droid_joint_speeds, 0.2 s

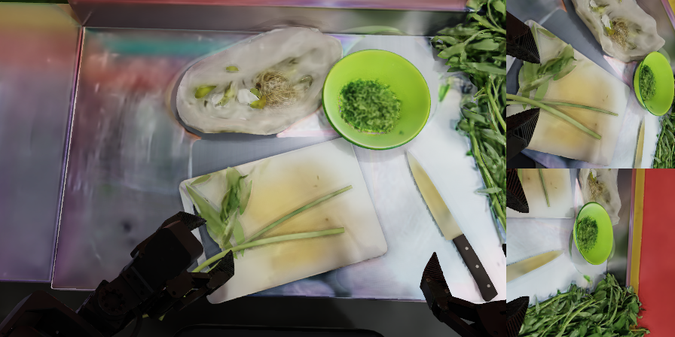R joints 58 -10 -2 -145 -7 25 2, 283 -219 141, 83 12 -54, 14 -99 0, 95. L joints 34 38 -10 -144 4 52 -19, 283 129 94, 49 -46 -74, -73 -68 -6, 57. Camera 172 71 890, 27 1 -96, 3 -100 0

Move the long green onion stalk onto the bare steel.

[0.00, 0.00, 0.00, 0.00, 0.00, 0.00, 0.00, 0.00, -0.91, 0.30, -0.71, 0.17, -0.10, 0.43, -0.40, 0.56]
